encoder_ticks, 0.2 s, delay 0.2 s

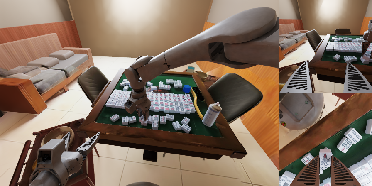R joints 55 -6 -124 -86 22 -24 62, 529 0 48, 13 -12 -98, 68 74 0, 34. L joints 128 -4 -9 -163 -4 17 -6, 342 269 141, 93 2 -37, 2 -100 -2, 119. Base. Camera 49 25 583, 81 0 -59, 0 -100 0
2677,1975,634,1075,2298,1778,2750,34,3500,2001,1950,193,2000,2240,1983,119,0,0,2048

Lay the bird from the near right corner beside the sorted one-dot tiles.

2677,1974,634,1075,2297,1778,2750,29,3500,2001,1950,193,2000,2240,1983,118,13,-7,2074
